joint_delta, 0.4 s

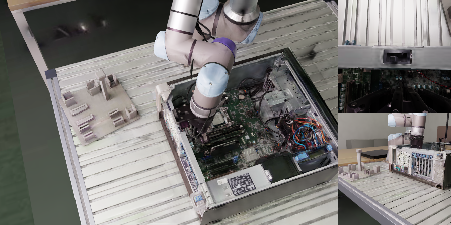R joints 52 -90 133 -138 -95 -128, 388 -160 68, -1 -10 -100, -100 0 1, 0. Camera 899 -419 1184, -48 16 -86, 33 95 0

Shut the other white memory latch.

R568444498576525570499
